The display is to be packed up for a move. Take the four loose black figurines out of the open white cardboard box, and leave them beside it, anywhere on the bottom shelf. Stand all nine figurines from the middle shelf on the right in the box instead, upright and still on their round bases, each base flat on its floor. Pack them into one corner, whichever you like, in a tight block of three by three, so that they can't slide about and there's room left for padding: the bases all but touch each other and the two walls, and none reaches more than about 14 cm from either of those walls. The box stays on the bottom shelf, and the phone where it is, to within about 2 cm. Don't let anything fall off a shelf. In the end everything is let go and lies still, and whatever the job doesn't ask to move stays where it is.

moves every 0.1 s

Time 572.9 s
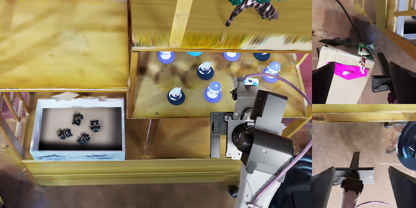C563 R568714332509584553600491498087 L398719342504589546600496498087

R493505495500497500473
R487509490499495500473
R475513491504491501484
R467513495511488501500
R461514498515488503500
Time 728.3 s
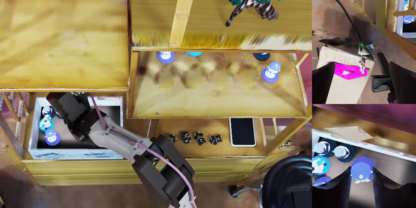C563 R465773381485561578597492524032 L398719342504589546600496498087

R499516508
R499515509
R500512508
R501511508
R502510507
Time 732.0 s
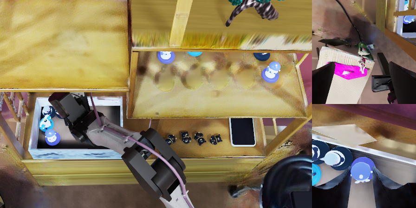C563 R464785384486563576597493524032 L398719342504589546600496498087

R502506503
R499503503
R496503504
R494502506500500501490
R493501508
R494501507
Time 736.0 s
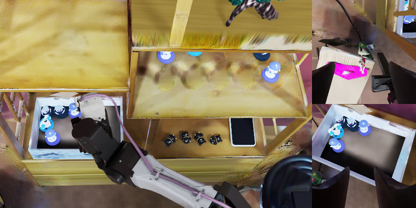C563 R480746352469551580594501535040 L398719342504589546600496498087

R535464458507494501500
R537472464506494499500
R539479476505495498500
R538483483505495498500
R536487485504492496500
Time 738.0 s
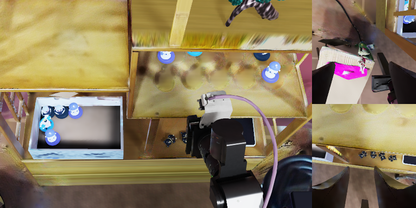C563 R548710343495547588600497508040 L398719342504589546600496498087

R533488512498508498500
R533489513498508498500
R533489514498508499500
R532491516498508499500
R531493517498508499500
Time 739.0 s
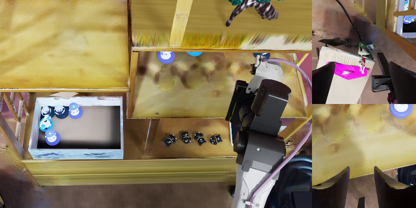C563 R576707358523555580597496474040 L398719342504589546600496498087

R534498525500515499500
R532501524500515499500
R522500515500511499500
R520498513501510499500
R519497514501510499500
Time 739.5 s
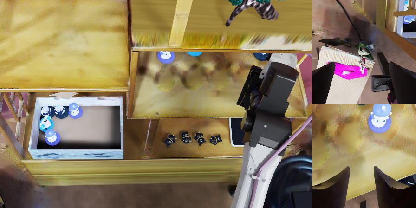C563 R585708366535556575592496461040 L398719342504589546600496498087

R519498515501510499500
R517501513500509499500
R515500510501508499500
R513497509502507499500
R512497508502506499500
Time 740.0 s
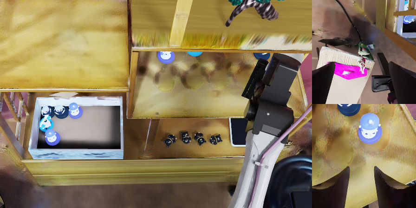C563 R590709370541557571588496453040 L398719342504589546600496498087

R511497508501505499500
R511498508501505499500
R511499508501505498500
R509499506501504498500
R506498504501503499500
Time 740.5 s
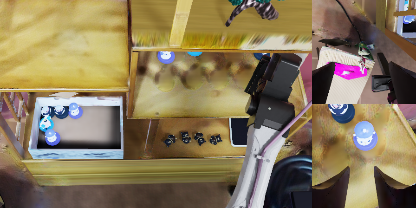C563 R593709372544557569586495449040 L398719342504589546600496498087

R504497503
R504497503
R504497503
R504498502
R503498502
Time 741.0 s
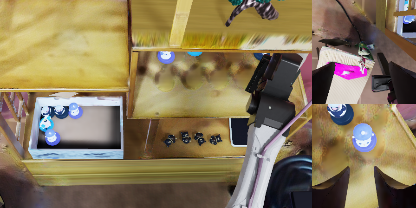C563 R593709373545556569585496448040 L398719342504589546600496498087

R502498501
R501499501
hold
hold
hold
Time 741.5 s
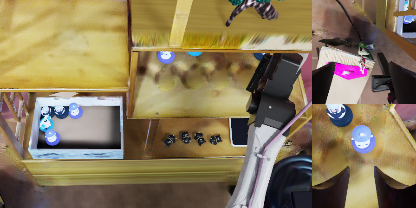C563 R594709373546556569585495447040 L398719342504589546600496498087

R503501504499500500514
R505502508499500500514
R509502515499500500509
R510502518
R510501519
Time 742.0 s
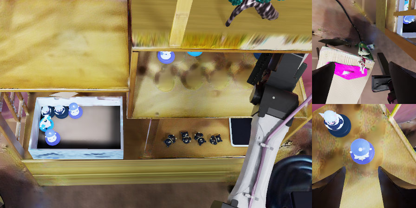C563 R597709378547556568584495446053 L398719342504589546600496498087

R508501516
R505500512
R504500510
R503499509
R502500509
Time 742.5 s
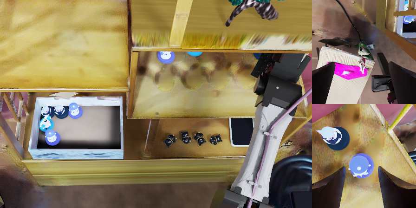C563 R600709383548556568583495445053 L398719342504589546600496498087

R502501509
R502501508500497500500
R501501506500497500500
R499500504500497499500
R497500503500497499500
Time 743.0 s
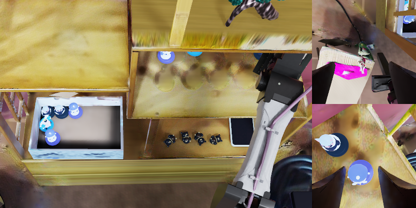C563 R601710385548556568583495444053 L398719342504589546600496498087

R497500502500497500500
R497501501499497500500
R497501501499497500500
R497501501499497500500
R497501501
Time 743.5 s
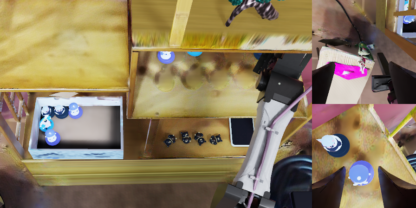C563 R601709386548555568584495446053 L398719342504589546600496498087

R498501500
R498501500
R499501499
hold
hold
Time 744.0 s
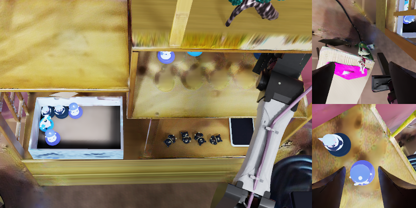C563 R601709386546556569585495447053 L398719342504589546600496498087

R500500500500500500461
R500500500500500500461
R500501500500500500477
R500501500500500500483
R500501500500500500483
R500501500500500500483
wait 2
R501495502502500499490
R502488505503500499490
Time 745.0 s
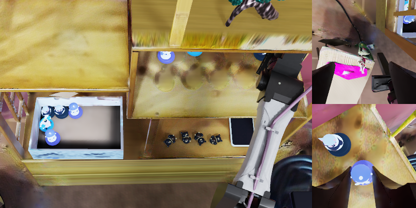C563 R601709386546556569585495447032 L398719342504589546600496498087

R494490491502500499490
R487492477500499500490
R484496469
R479492463502498499490
R475491462505496497490
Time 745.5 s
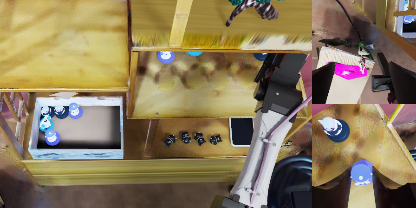C563 R597708378546556569585495447032 L398719342504589546600496498087

R470488463509493496490
R468485465512491494490
R467486467513490494490
R465489469512489495490
R464493470510488496490
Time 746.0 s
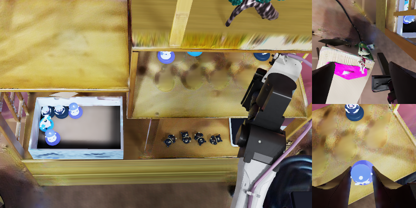C563 R586702364541540582590497456032 L398719342504589546600496498087

R464495471510487496490
R463497473509486497490
R461498474508485497490
R460500475508485498490
R460503477507484499490
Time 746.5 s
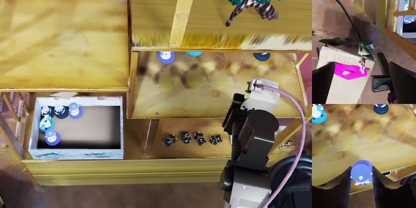C563 R571700352526527593596498474032 L398719342504589546600496498087

R460505478505484499490
R460506479504484499490
R460510481502484500490
R461513481500485500490
R464515481500486500490
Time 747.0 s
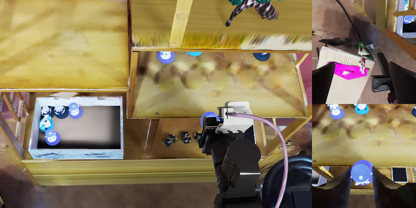C563 R552699343499519598600499501032 L398719342504589546600496498087

R467520483497488500490
R469522484496489500490
R470522485495490500490
R471525488494491499490
R472527490493492499490
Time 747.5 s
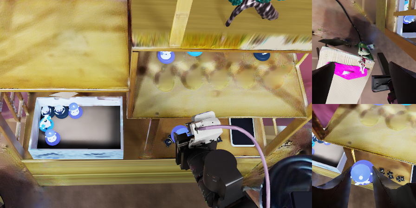C563 R535706337476524594597497526032 L398719342504589546600496498087

R473529492493493498490
R471530494492493498490
R469532497491493497490
R468532498492493497490
R467531499493493497490
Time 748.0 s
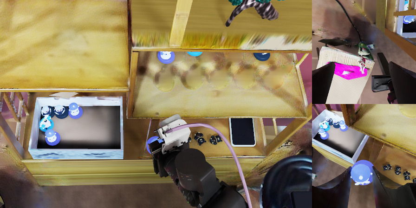C563 R520716334461534586590495543032 L398719342504589546600496498087

R467531500493494497490
R468530501493494497490
R468532502493495497490
R468532503494496497490
R467532503494496497490
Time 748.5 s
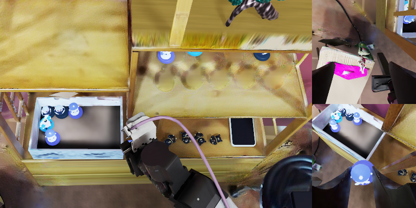C563 R504727336455543578585494553032 L398719342504589546600496498087

R469533505494498497490
R470533508495499497490
R471531509495500498490
R474533512495503498490
R475533515496505498490
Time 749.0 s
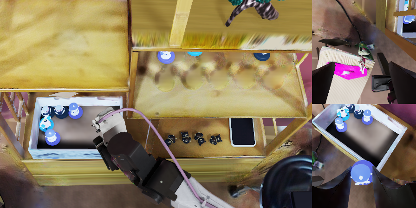C563 R490739341454549574583494556032 L398719342504589546600496498087

R477532516496506498490
R478530518497506498490
R477525521498505500490
R475520523499505501490
R474515525499504502490
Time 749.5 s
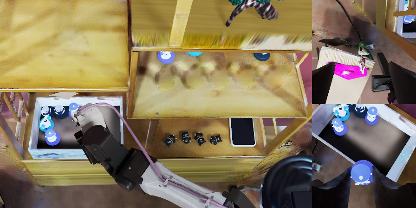C563 R479753348459555573584492554032 L398719342504589546600496498087

R474512528500502503490
R474512527
R474513528500499502490
R473514528499496502490
R472513529500495502490
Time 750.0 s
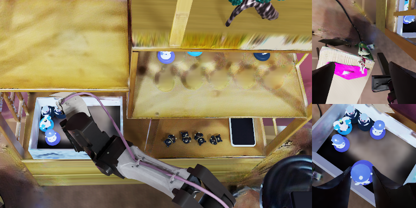C563 R468762359458555572584494554032 L398719342504589546600496498087

R478508522500495502490
R477509521500493501490
R475510524501491502490
R472513528501490502490
R481511519500492500490
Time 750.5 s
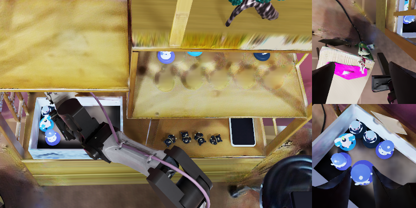C563 R458769368452556567579495561032 L398719342504589546600496498087

R483512513500492500490
R483510511501493501490
R486508510501495502490
R492511508501497501490
R494510507501498502490
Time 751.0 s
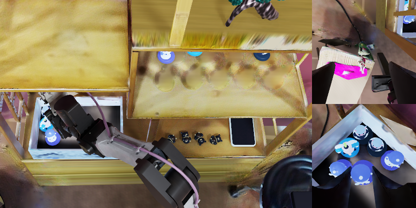C563 R454775370447557563574495567032 L398719342504589546600496498087

R494510507
R496511505
R498510505
R498508505501499501490
R498508505
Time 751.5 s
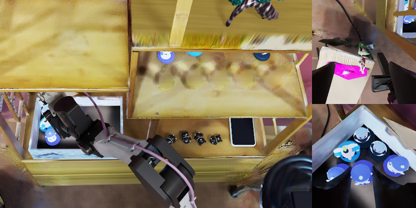C563 R451779372445555563573495568032 L398719342504589546600496498087

R499510504
R500512502
R501509502
R501506502
R502504502
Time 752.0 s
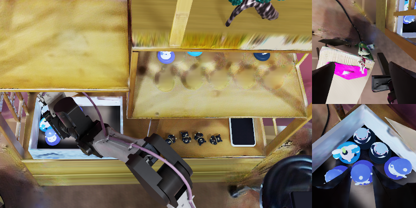C563 R451781372445555563573495568032 L398719342504589546600496498087

R502504502
R501503502
R502504502
R502503501
R501503500
R501502500
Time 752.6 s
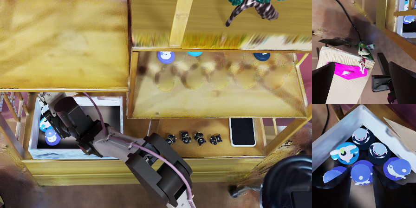C563 R451781373445555563573495568032 L398719342504589546600496498087

R501502499
R501502499
hold
R501502499
R501502499
R501502499
hold
R501502499
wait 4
R500504500
R500507500499500499490
R500510500
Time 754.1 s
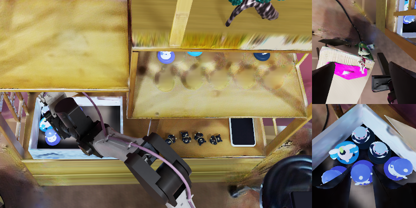C563 R451782373445555563573495568032 L398719342504589546600496498087

R500510500498500498490
R499505500
R498501501
R498501502
R496500503
R494499505500500500490
R494499505
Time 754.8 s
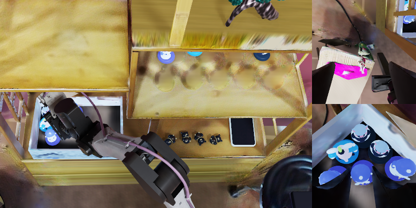C563 R451785373446556562573495568032 L398719342504589546600496498087

R496499504
R497499503
R497499503
R497499503
R497499503
R497499502
